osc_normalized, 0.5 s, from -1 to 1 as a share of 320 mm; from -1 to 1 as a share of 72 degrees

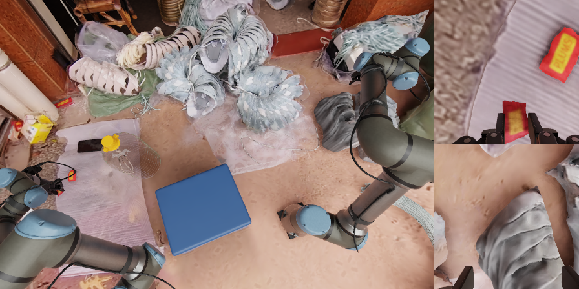R 479 -947 226, 14 7 -99, -78 -61 -15, 88. L 571 673 43, 0 0 -100, 27 -96 0, 27. Camera 117 -25 1172, 33 -13 -94, -36 -93 0

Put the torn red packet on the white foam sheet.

[0.000, 0.000, 0.000, 0.000, 0.000, 0.000, -1.00, 0.004, -0.091, -0.126, 0.000, 0.000, 0.000, 0.90]
